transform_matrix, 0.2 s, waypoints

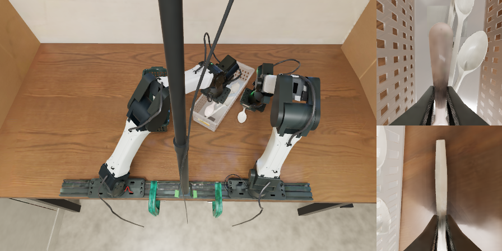R 361 -256 16, 26 17 -95, -37 -90 -25, 9. L 374 -125 62, 30 -17 -94, -54 -84 -2, 15. Camera -182 -16 838, 48 1 -88, 1 -100 -1
right matrix: 0.894 -0.366 0.259 0.361 -0.414 -0.895 0.165 -0.256 0.171 -0.255 -0.952 0.016; gripper: 0.009
left matrix: 0.786 -0.540 0.300 0.374 -0.512 -0.842 -0.173 -0.125 0.346 -0.018 -0.938 0.062; gripper: 0.015

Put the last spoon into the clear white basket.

right matrix: 0.895 -0.377 0.238 0.358 -0.418 -0.896 0.150 -0.257 0.156 -0.234 -0.960 0.012; gripper: 0.000
left matrix: 0.780 -0.548 0.304 0.374 -0.515 -0.837 -0.187 -0.129 0.356 -0.010 -0.934 0.055; gripper: 0.000
